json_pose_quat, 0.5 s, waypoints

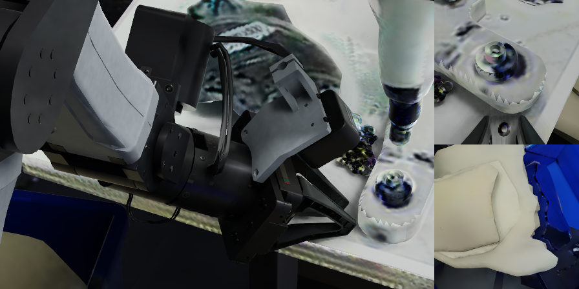R 274 -269 319, 47 0 -88, 1 -100 0, 98. L 426 292 13, 67 -50 -55, -59 -81 1, 20. Camera -97 -106 751, 50 49 -71, 68 -73 -3
{"right": {"position": [0.274, -0.269, 0.319], "rotation": [0.000, 0.971, 0.005, 0.241], "gripper": 0.098}, "left": {"position": [0.426, 0.292, 0.013], "rotation": [0.152, 0.838, -0.268, 0.450], "gripper": 0.020}}

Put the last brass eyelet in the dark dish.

{"left": {"position": [0.427, 0.290, 0.010], "rotation": [0.143, 0.843, -0.263, 0.447], "gripper": 0.021}}
